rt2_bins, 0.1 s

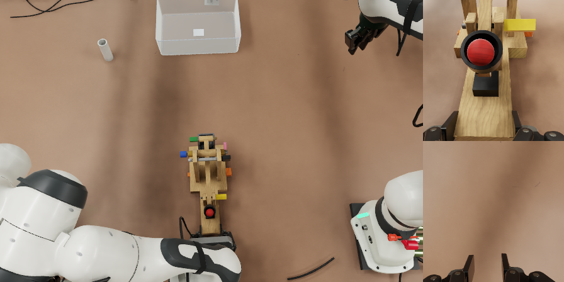R 445 -433 332, 0 0 -100, 44 -90 0, 35. L -21 0 20, 77 4 -64, 6 -100 2, 61. Camera -239 -15 1154, 42 1 -91, 0 -100 -1

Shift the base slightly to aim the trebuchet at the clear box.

0 128 128 128 128 128 128 153 128 128 128 128 128 128 196
